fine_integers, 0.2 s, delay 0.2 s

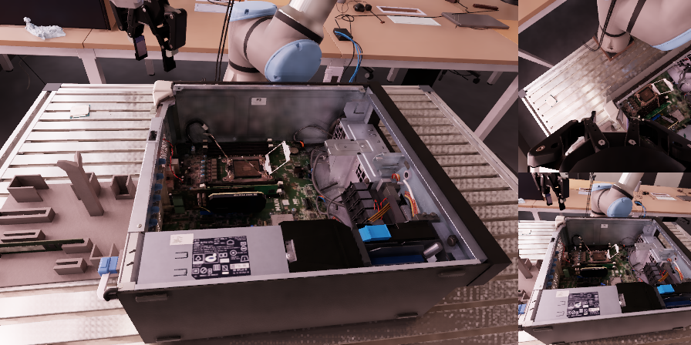R 233 -199 225, -2 -2 -100, 58 81 -3, 60. Camera 770 -91 483, -69 13 -72, 11 99 7
23277,-19895,22469,-9589,-29799,409,5994

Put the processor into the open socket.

12890,-35356,21317,-17441,-26150,142,6041
